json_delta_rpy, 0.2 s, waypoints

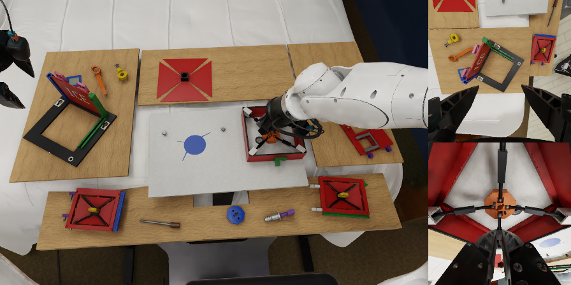R 480 -112 75, 28 30 -91, -73 68 0, 7. L 478 447 249, 0 0 -100, -100 -2 0, 83. Camera 89 34 735, 44 -2 -90, -4 -100 0

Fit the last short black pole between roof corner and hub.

{"right": {"position": {"x": -0.6, "y": 1.3, "z": -0.4}, "rotation": {"roll": 0.3, "pitch": 0.0, "yaw": -0.1}, "grip": 0.00}, "left": {"position": {"x": -0.1, "y": 0.1, "z": -0.1}}}
